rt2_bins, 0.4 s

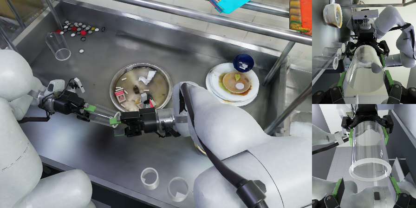R 301 265 241, -46 89 0, 0 -1 -100, 86. L 334 350 233, 0 -100 0, 0 0 100, 71. Camera 1 -10 974, 51 18 -84, 33 -94 0

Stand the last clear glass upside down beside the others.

0 137 133 128 128 128 128 5 128 128 128 128 128 128 167
